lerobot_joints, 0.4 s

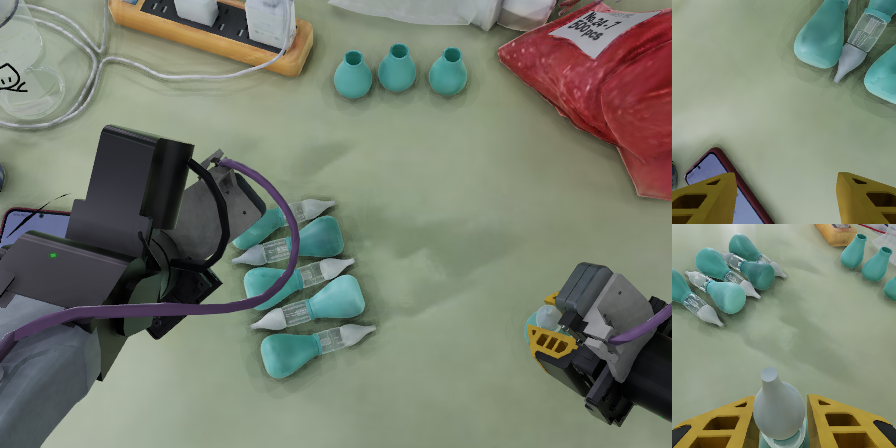R joints -18 60 25 -17 -52 -56, 259 -176 109, 60 64 -49, 78 -61 15, 20. L joints -18 84 58 -38 -7 36, 333 145 109, 46 -1 -89, -71 -61 -36, 48. Camera 58 10 801, 39 -2 -92, -4 -100 0
{"right_j1.pos": -17.9, "right_j2.pos": 60.2, "right_j3.pos": 24.8, "right_j4.pos": -17.2, "right_j5.pos": -51.8, "right_j6.pos": -55.6, "right_grip.pos": 21, "left_j1.pos": -18.0, "left_j2.pos": 83.7, "left_j3.pos": 57.7, "left_j4.pos": -37.6, "left_j5.pos": -7.3, "left_j6.pos": 36.2, "left_grip.pos": 51}

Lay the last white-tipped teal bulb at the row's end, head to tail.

{"right_j1.pos": -0.7, "right_j2.pos": 51.0, "right_j3.pos": 27.6, "right_j4.pos": -26.2, "right_j5.pos": -30.7, "right_j6.pos": -52.8, "right_grip.pos": 16, "left_j1.pos": -10.0, "left_j2.pos": 85.6, "left_j3.pos": 66.0, "left_j4.pos": -46.9, "left_j5.pos": -5.7, "left_j6.pos": 38.8, "left_grip.pos": 52}
